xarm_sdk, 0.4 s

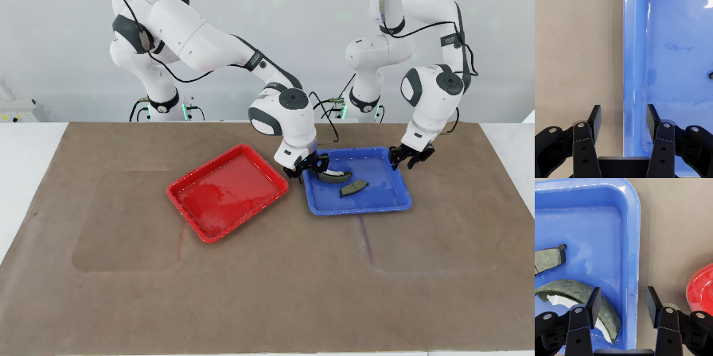R 444 131 58, 0 24 -97, 6 -97 -24, 52. L 394 452 55, -1 1 -100, 6 -100 -1, 52. Camera 1044 -39 897, -58 4 -81, 3 100 2
right.set_servo_cartesian([443.9, 131.3, 57.6, -166.0, -1.1, 3.3])
right.set_gripper_position(505)
left.set_servo_cartesian([393.6, 451.8, 54.5, -179.4, 0.4, 3.5])
left.set_gripper_position(504)

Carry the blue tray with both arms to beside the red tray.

right.set_servo_cartesian([444.9, 88.8, 153.4, -165.1, 0.2, 3.3])
right.set_gripper_position(508)
left.set_servo_cartesian([382.6, 490.4, 154.0, -180.3, 0.2, 3.7])
left.set_gripper_position(502)
